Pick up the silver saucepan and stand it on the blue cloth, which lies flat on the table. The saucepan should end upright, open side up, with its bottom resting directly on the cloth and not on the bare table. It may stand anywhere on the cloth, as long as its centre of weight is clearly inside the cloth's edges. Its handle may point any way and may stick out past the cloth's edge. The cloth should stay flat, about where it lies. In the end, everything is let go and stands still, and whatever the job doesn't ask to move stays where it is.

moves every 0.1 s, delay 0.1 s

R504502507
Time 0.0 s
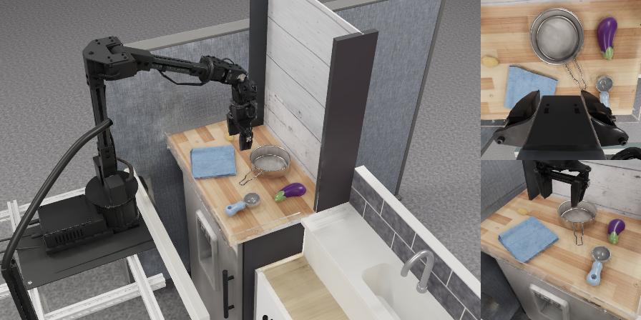C540 R500689494504600502463500593056

R507505516
R516511529500498501491
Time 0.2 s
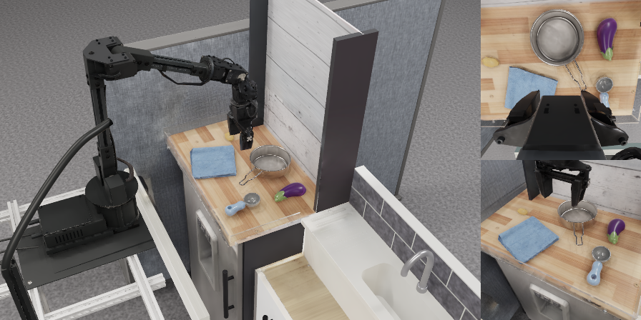C540 R502689495505600502463500593056

R521519539499498502491
R519528541498497502488
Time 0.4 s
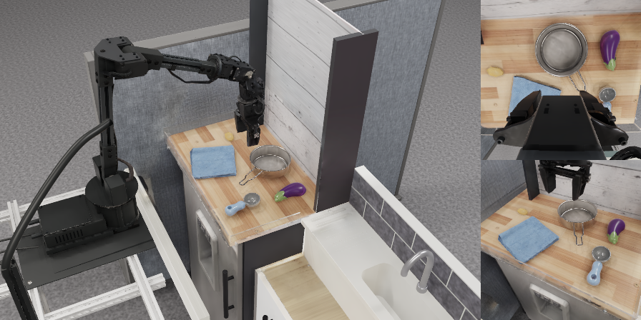C540 R506691500505600502462500593050

R516533539498497502492
R510531528499498502493
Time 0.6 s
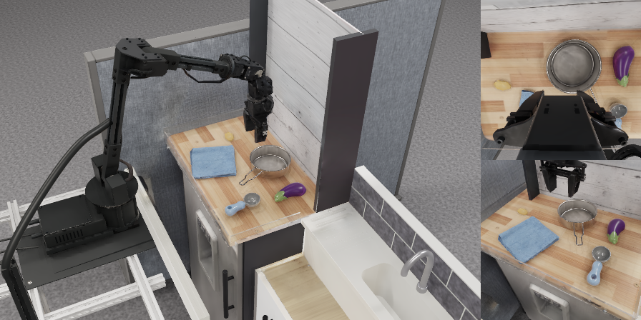C540 R511697509503600501460500592041

R506525517
R503514509
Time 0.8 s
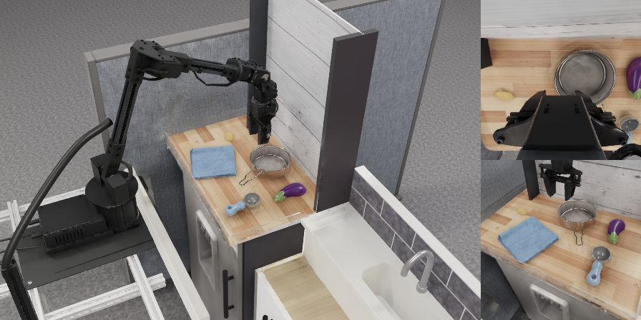C540 R512702512501600500459501591038

R501506506
R500502505
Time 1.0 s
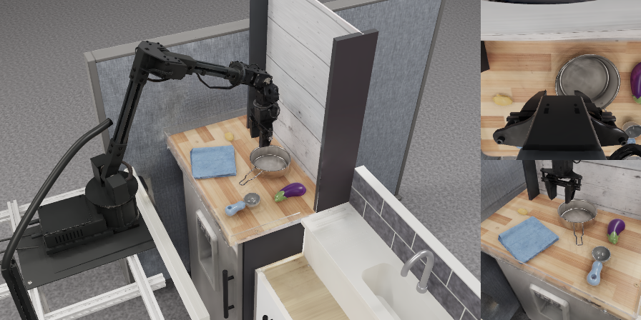C540 R512703512501600500459501591038

R499502505
R499502505
R499502505
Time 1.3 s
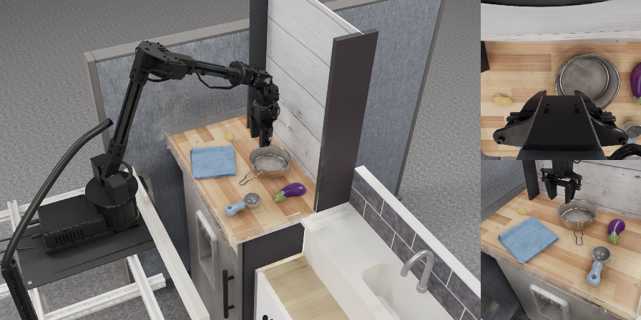C540 R512703512502600500459501591038

R499502503
R500502502
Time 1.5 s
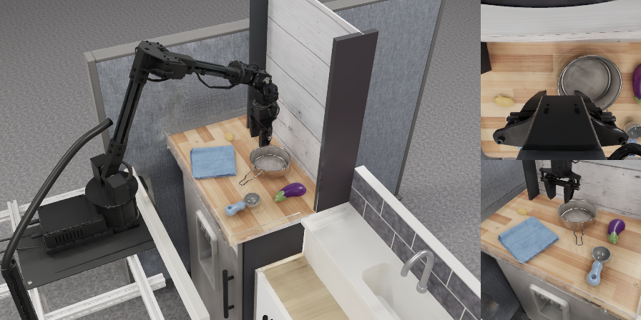C540 R512703513502600500459501591038

hold
hold
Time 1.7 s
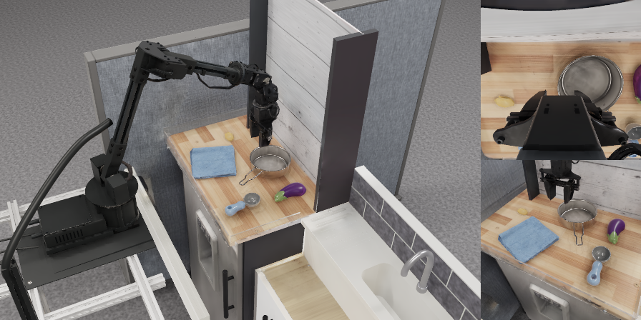C540 R512703513502600500459501591038

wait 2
R500508500
R500517500
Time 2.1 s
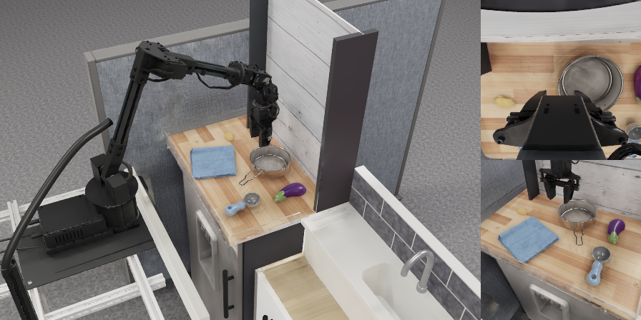C540 R513704513503600501459500591038

R499522499
R498522498
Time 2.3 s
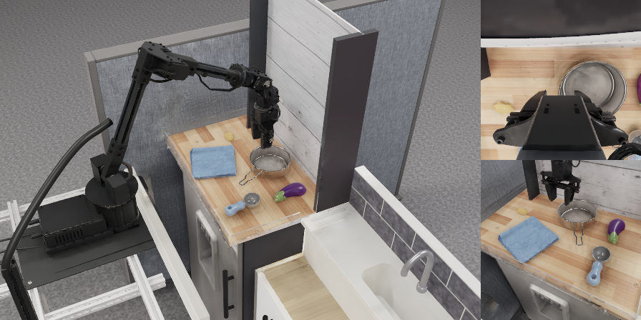C540 R514707514504600502459500591038

R497517498
R496513497
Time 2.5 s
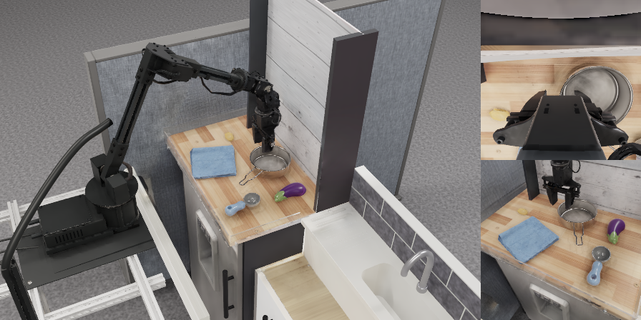C540 R514710514504600502459500591038

R496508497498500502462
R497504497499500502462
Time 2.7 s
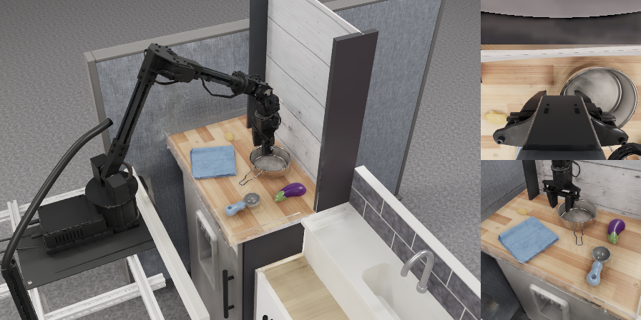C540 R514712514504600502460500591024

R496503498499500502476
R497502498499500501495
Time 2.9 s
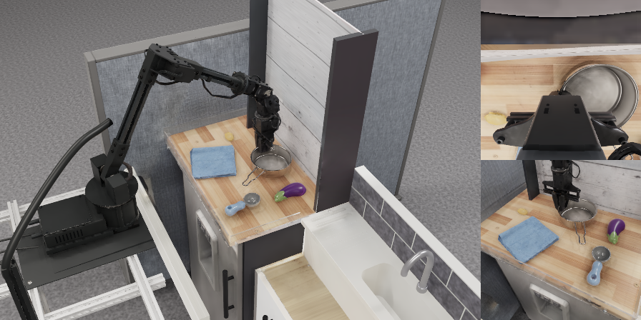C540 R514712514504600501460500592006

R497502497499499501495
R497502498499499501495
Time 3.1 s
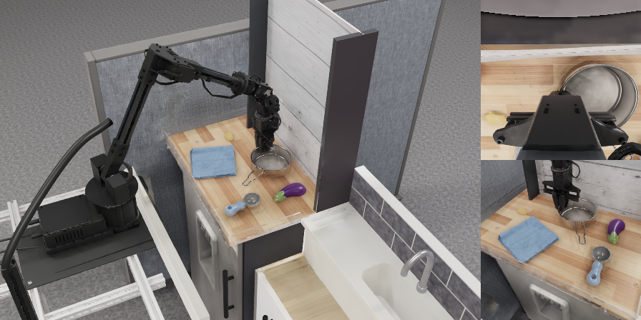C540 R514712514504600501460501591006

R498502498
R498501499
R498502498
R498501499
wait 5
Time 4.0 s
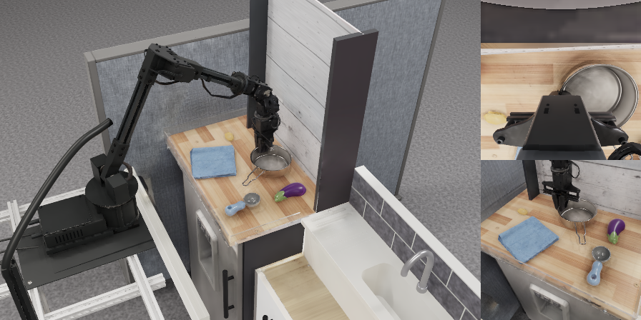C540 R514712514504600501459501591006

R501494500
R503487501
R500472503
R499459505
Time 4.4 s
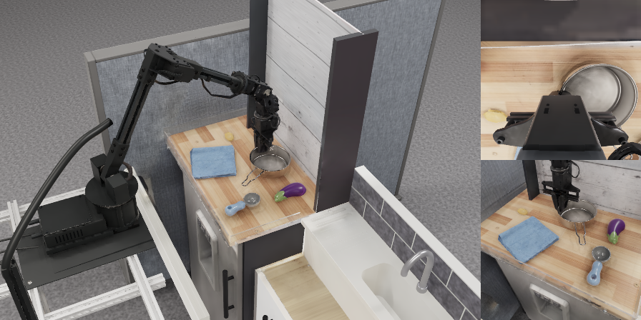C540 R512711513500600498459502591005

R479463506
R460470508503500496495
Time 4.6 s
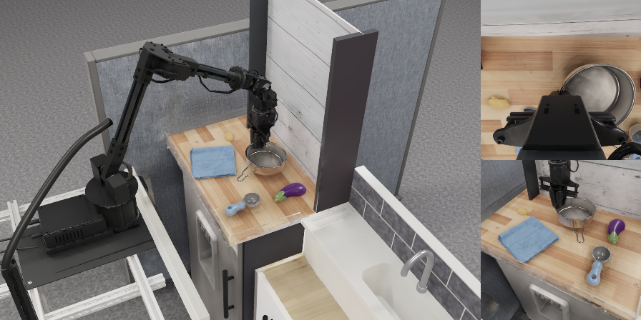C540 R509704513501600499460502592005

R446481507502499497495
R443490507502499498495
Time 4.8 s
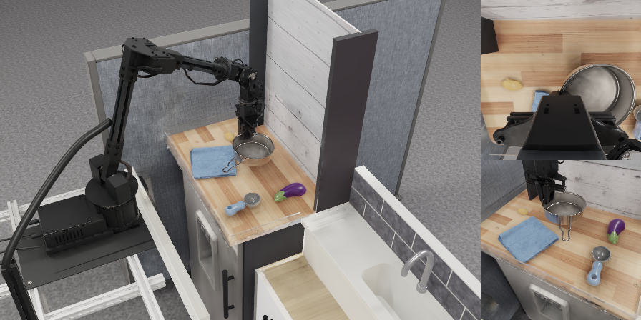C540 R497701514500600498460502592005

R451498506503499498495
R460504507503498497495
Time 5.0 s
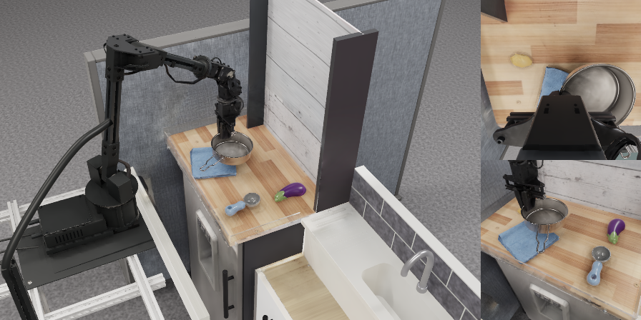C540 R486702514500600498460502592005

R477507507502499498495
R490508506
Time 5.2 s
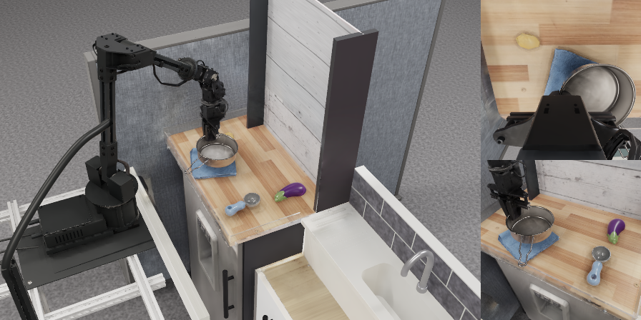C540 R480704515501600497459503591005

R500503506503500498495
R502499504
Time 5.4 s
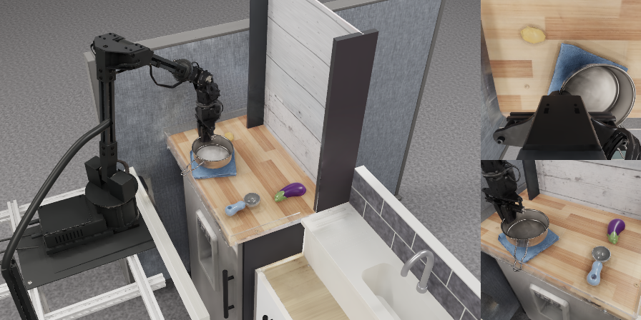C540 R480705515502600499459502591005

R502497504
R502497504
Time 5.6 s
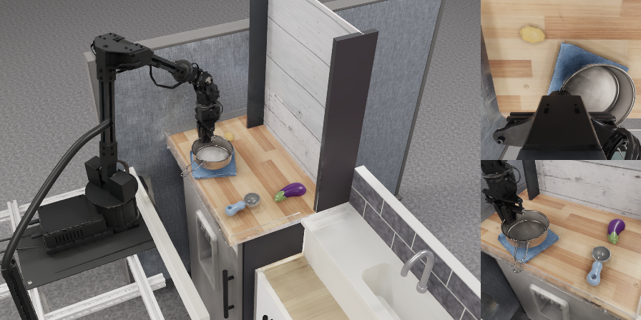C540 R479706515502600499459502591005

R502497505
R503496505
R502497504
R501498503
R501498502
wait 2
R500506501
R500513500
R500514499
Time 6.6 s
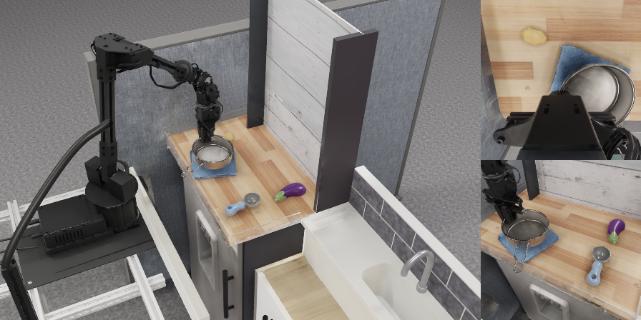C540 R480707517503600501459500591005

R499513499
R499510498
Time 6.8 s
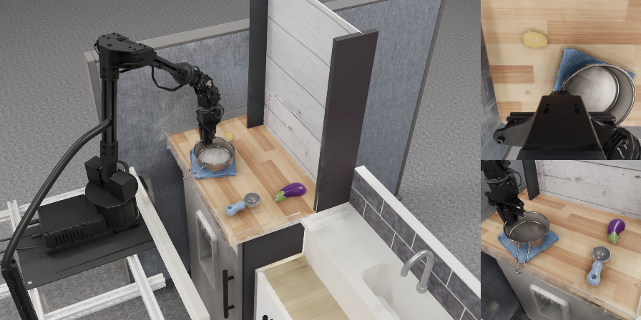C540 R481709517504600502459500591005

R498508498
R498506498499500501528
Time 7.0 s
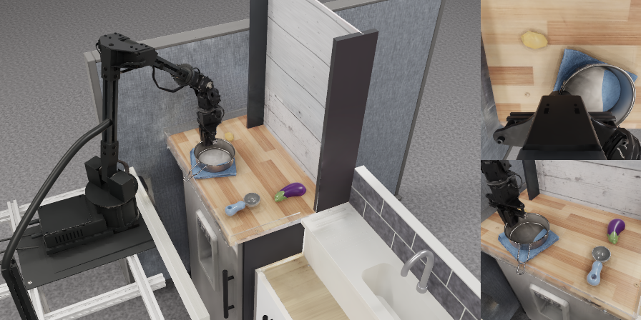C540 R481709517504600502459500591005

R499505497499500501528
R498505497498500501520
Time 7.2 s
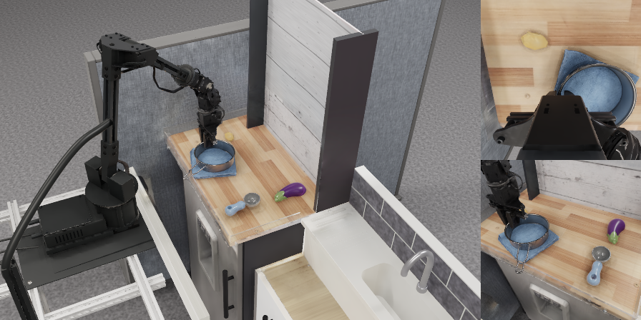C540 R481710517504600502459500591020

R498503497
R498503497
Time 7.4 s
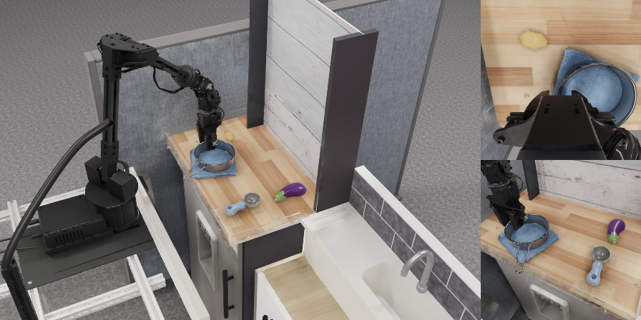C540 R481710517503600501459500591031

R499503497
R499502498
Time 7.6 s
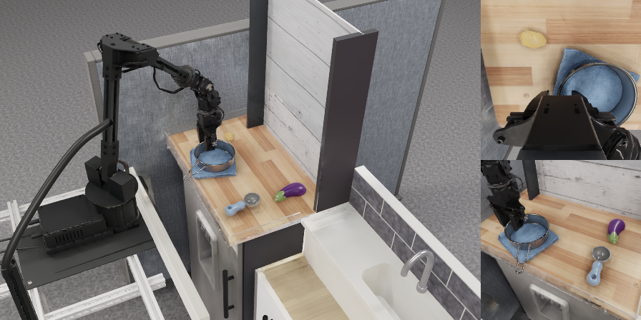C540 R481711517503600501460500591032

hold
hold
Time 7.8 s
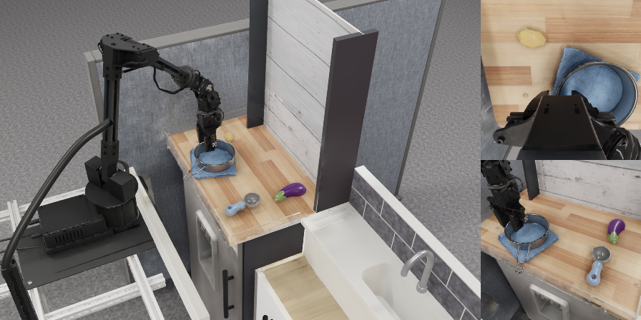C540 R480711517503600501460501591032

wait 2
R502493502
R503486504
R503471505
R505459506
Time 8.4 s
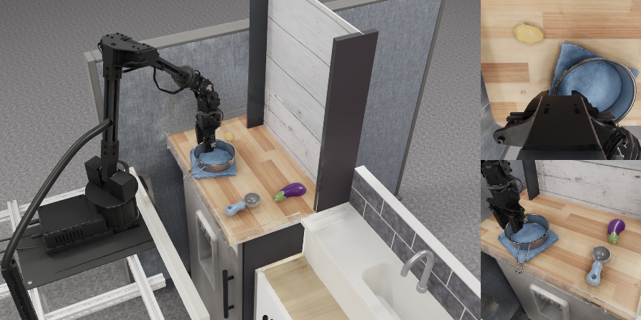C540 R479708515500600497460503591032

R506456507503500498500
R504462505503500498500
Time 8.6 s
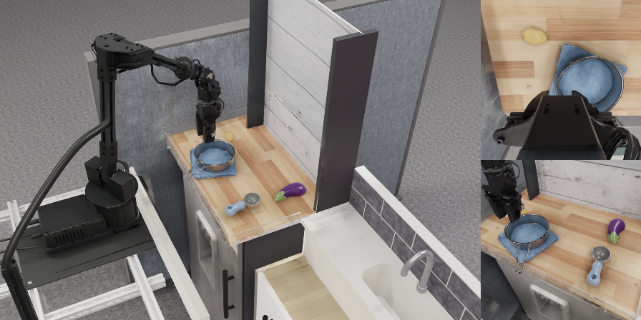C540 R480700517501600498460502592032

R503477504
R503489503
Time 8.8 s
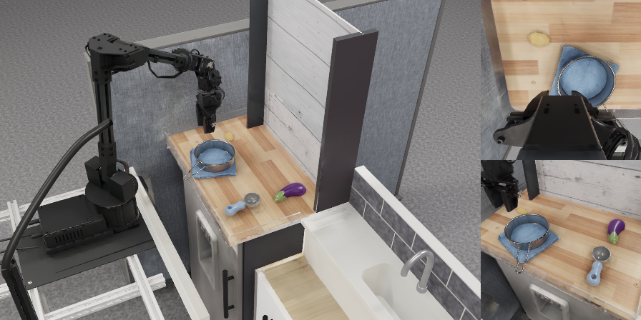C540 R481696517501600499460502592032

R501494502
R501495502
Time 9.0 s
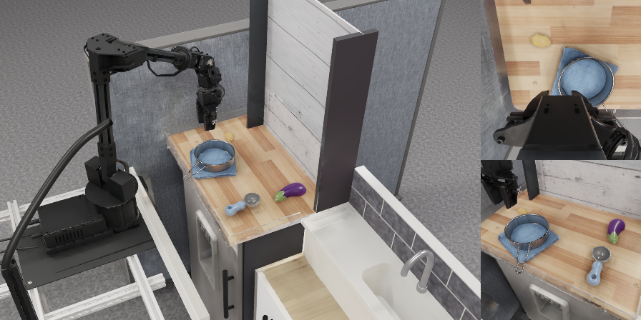C540 R481695517502600499460501592032

R501495501
R501495501
R502496501
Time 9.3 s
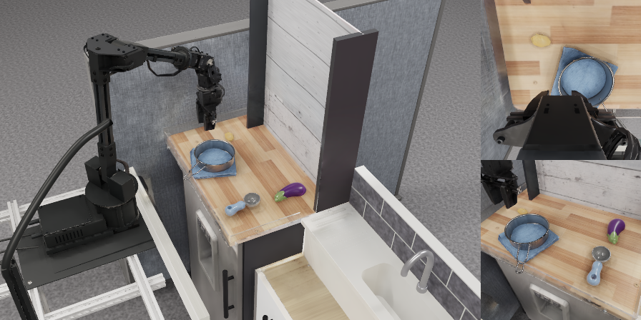C540 R481695517502600499460501592032

R501498501
hold
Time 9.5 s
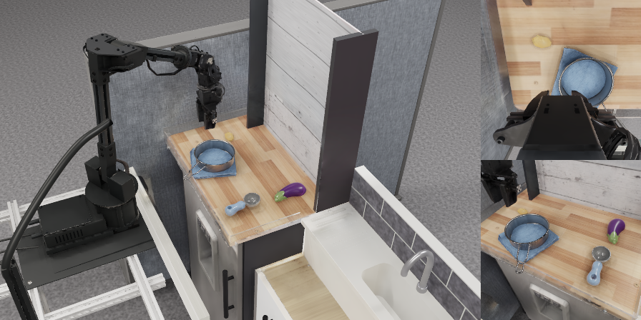C540 R481695518502600500460501592032

hold
hold
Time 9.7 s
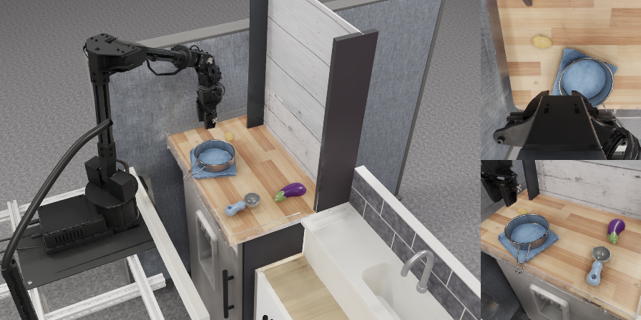C540 R481694518502600500460501592032

hold
hold
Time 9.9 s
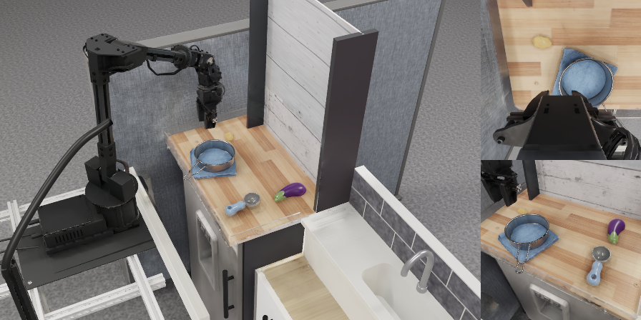C540 R481694518502600500460501592032

hold
hold
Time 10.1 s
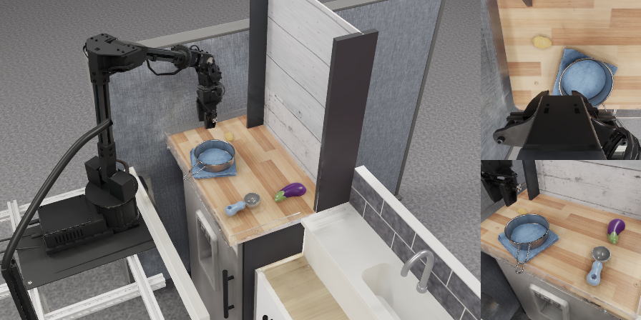C540 R481694518502600500460501592032

hold
hold
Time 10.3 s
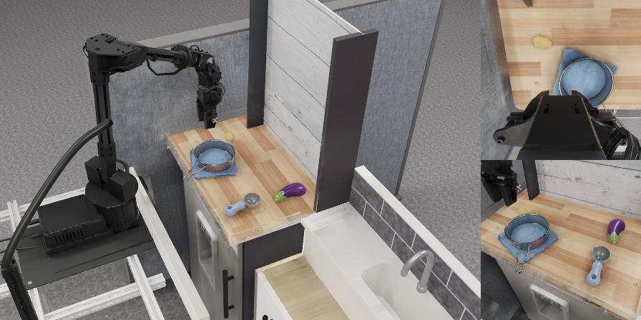C540 R481694518502600500460501592032

hold
hold
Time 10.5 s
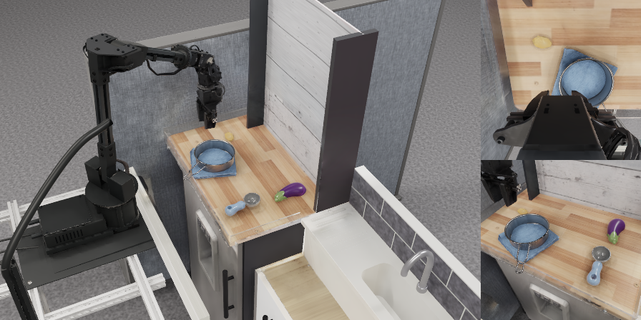C540 R481694518502600500460501592032

hold
hold
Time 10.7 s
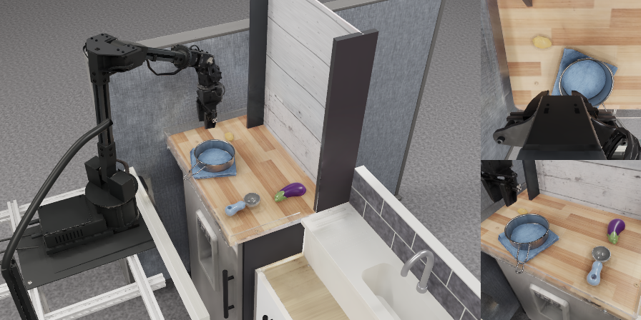C540 R481694518502600500460501592032

done
